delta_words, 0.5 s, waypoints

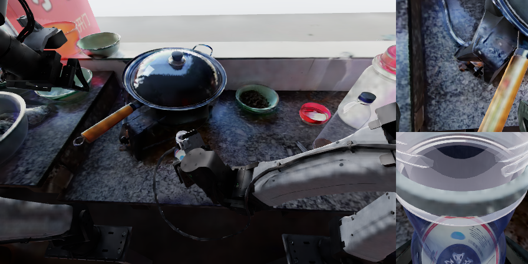R -47 448 298, -46 43 78, 85 -3 52, 64. L -329 245 367, 5 88 47, 100 -2 -8, 98. Camera 566, -2 75 66, 100 3 0

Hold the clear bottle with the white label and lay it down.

R left 2 up 10 tipnear 1 tipleft 1 close 7 L right 0
